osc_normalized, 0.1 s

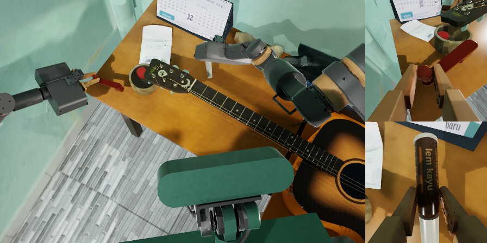R 633 -102 49, 41 28 -87, -10 -93 -35, 20. L 604 255 68, 39 -81 -44, -90 -43 -1, 15. Camera 127 55 1089, 28 -4 -96, -15 -99 0

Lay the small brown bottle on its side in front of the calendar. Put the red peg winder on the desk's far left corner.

[0.046, 0.031, -0.020, -0.027, -0.001, -0.009, 0.55, 0.025, 0.010, -0.053, -0.002, 0.003, 0.008, 0.70]
